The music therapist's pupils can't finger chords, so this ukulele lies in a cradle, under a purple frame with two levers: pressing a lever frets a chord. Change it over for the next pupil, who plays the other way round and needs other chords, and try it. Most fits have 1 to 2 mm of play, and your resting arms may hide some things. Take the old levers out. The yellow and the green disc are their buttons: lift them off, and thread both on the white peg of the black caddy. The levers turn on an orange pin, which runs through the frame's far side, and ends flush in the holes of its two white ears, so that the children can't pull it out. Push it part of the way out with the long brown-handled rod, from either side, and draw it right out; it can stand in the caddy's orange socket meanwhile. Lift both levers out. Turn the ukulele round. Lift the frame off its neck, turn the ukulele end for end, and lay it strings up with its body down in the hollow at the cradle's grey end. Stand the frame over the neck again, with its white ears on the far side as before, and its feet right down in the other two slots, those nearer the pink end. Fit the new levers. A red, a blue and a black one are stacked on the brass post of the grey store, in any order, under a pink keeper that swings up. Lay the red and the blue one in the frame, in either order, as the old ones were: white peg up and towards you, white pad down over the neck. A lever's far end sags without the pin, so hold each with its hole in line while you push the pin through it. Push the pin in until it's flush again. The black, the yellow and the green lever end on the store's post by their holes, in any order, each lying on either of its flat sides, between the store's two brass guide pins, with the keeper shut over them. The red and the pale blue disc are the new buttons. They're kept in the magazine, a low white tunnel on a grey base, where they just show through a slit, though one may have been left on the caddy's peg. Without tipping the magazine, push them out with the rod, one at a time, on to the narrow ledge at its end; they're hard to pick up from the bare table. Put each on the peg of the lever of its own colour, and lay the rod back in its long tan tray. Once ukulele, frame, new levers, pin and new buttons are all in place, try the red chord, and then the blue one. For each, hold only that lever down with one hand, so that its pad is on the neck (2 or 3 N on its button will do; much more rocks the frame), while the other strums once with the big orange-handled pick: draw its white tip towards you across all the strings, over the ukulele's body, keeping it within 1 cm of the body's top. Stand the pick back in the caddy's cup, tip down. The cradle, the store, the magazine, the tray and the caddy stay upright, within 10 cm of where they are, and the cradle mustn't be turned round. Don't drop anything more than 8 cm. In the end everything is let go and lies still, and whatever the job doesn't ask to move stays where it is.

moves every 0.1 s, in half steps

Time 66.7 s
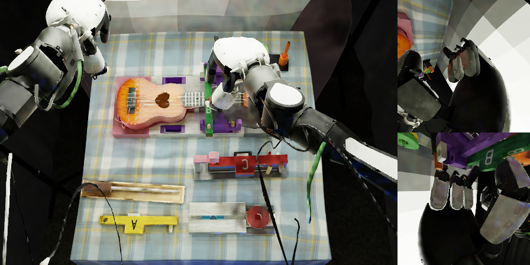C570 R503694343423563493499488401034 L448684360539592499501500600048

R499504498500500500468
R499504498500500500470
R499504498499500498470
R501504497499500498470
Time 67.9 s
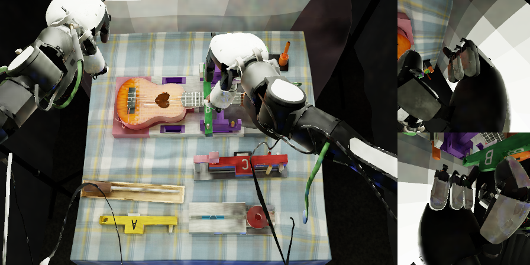C570 R502687341425566492500488401034 L448684360539592499501500600048

R458480469532468467490
R443490459538458459490
R431492453538454459490
R428494449537454457490
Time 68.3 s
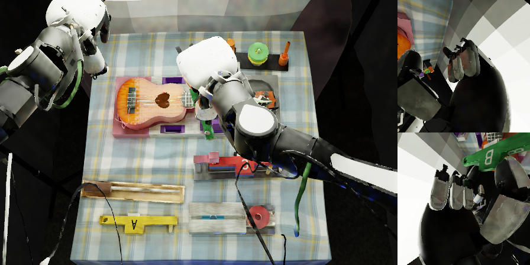C570 R495684336452587497527512404034 L448684360539592499501500600048

R432496452536456458490
R432496452536456458490
R432494452537454457490
R432496452538454459490
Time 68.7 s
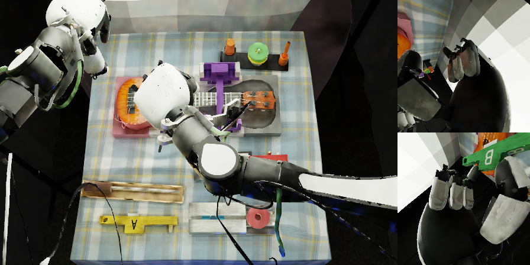C570 R485684328481597513559521422033 L448684360539592499501500600048

R432496452537456460490
R435498452536456458490
R435496452536456458490
R434498451536456458490
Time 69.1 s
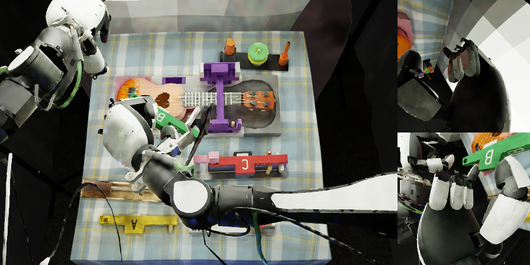C570 R475684321506593537584515448033 L448684360539592499501500600048

R434498451536456458490
R437522451535458461490
R439544455532460463490
R460588468517474478490
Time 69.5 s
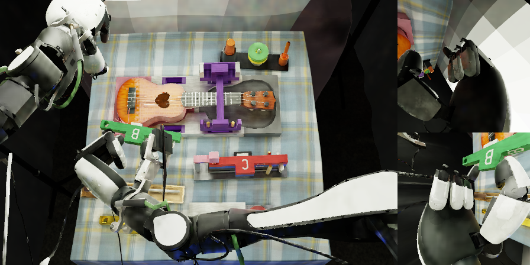C570 R464689312516578561597500475033 L448684360539592499501500600048

R480616486503490494490
R497608499
R502588508
R499558505
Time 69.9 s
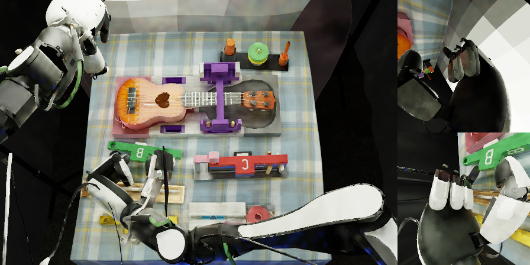C570 R464710311517578560597497476033 L448684360539592499501500600048

R494538506
R495522503
R494514501
R499512498
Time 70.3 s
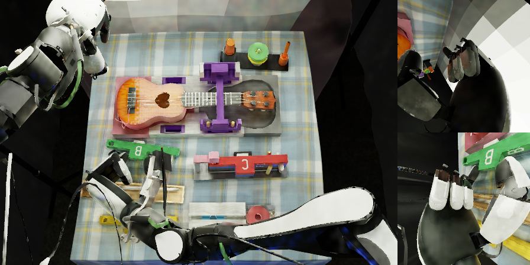C570 R463711313516576563597499476033 L448684360539592499501500600048

R500512496
R500512496
R499512494
R499512494
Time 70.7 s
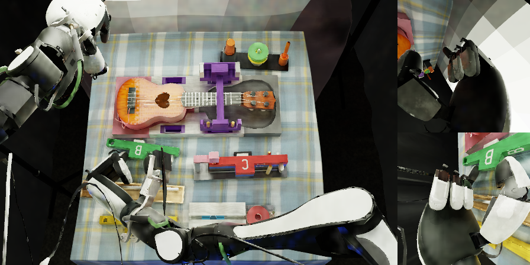C570 R463711313516575564597499476033 L448684360539592499501500600048

R500512493
R500510493
R499510494
R499510494
R500508496
R500508496
R500508496
R500508496
R500508496
R501508495
R501508495
R500508496
R501502497490500503490 L520502495512522512481
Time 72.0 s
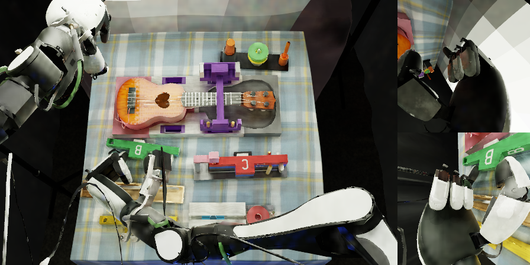C570 R463712313516576563597499476033 L448684361538593500503499600047

R501498502482502508490 L542504492521544525481
R500496504483500507490 L595512477524570514487
R503492510491500505490 L637520464520586498495
R502490508498502504518 L614520468512568493500
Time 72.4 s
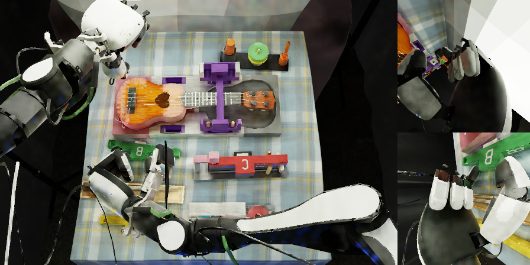C570 R463713313514583555597500476033 L466685357532595500546484587034

R502488508499502503518 L576516479505544493500
R500488507502502503516 L566514487511546503500
R501484509505502501510 L576514488519560512500
R501476509507500500507 L585514483517564513500
